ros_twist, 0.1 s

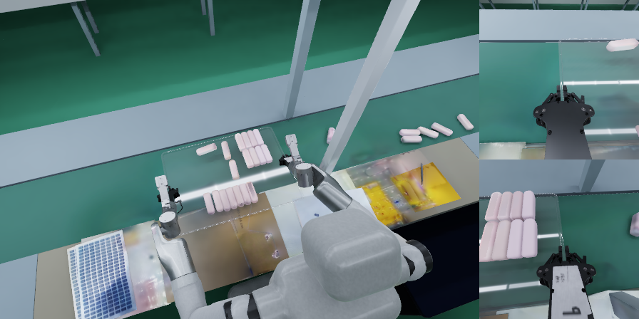R 588 -175 50, 77 -9 -63, -7 -100 6, 8. L 583 372 47, 87 0 -50, 0 -100 1, 7. Camera -51 243 1168, 52 -16 -84, -29 -96 0

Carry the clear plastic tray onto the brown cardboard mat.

right_twist: {linear: {x: -0.053, y: 0.026, z: -0.003}, angular: {x: 0.00, y: 0.00, z: 0.00}}
right_gripper: {position: 0.000}
left_twist: {linear: {x: -0.060, y: 0.021, z: 0.002}, angular: {x: 0.00, y: 0.00, z: 0.00}}
left_gripper: {position: 0.000}
